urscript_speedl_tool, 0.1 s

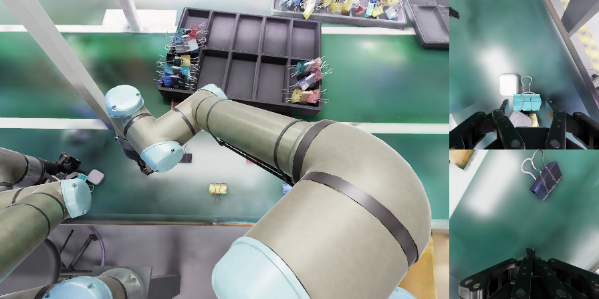R -252 735 282, -13 99 -10, 59 -1 -81, 0. L -463 737 241, 6 98 18, -48 19 -86, 65. Camera 777, 0 90 43, 100 0 0

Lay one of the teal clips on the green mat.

speedl(in_tool([0.000, 0.000, 0.000, 0.00, 0.00, 0.00]), a=5) # right
rq_move(255) # right
speedl(in_tool([0.004, -0.002, 0.018, 0.00, 0.00, 0.00]), a=5) # left
rq_move(64) # left
